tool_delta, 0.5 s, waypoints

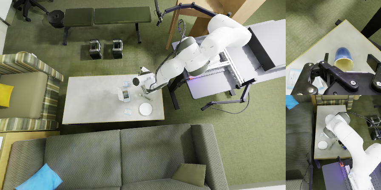R 73 1126 506, 37 82 44, 76 0 -65, 87. Camera 1251, 0 96 28, 100 0 0

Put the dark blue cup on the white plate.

R495501506499500499499
